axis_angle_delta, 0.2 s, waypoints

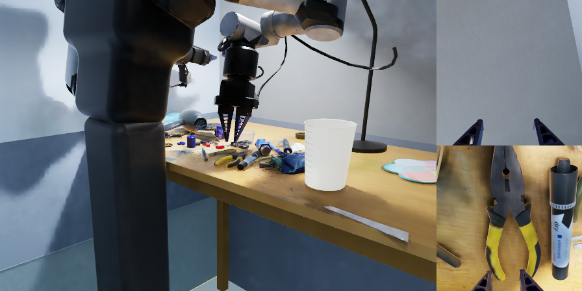R 177 -149 61, -19 -5 -98, 24 -97 0, 23. L 479 252 269, 97 18 -14, -13 95 28, 42. Camera -521 -820 277, 68 70 -24, 72 -70 0

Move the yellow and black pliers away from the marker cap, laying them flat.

right position: 5.1 0.9 2.2; rotation: 0.16 -0.51 0.84 2.4; gripper: 3.8
left position: 0.0 0.0 0.0; gripper: 4.2
